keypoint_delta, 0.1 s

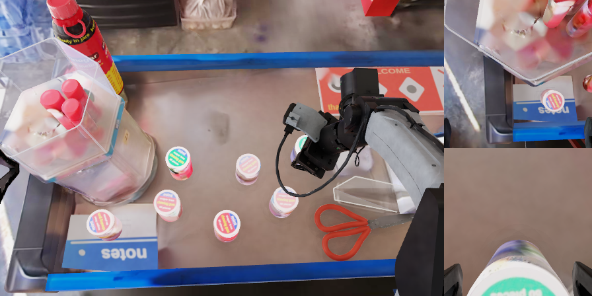R 179 663 296, -35 92 19, 48 0 88, 81. L -320 395 150, -1 88 47, 100 1 0, 98. Camera 711, 0 91 41, 100 0 0

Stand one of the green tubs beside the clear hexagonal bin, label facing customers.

R501506499504500505503501493
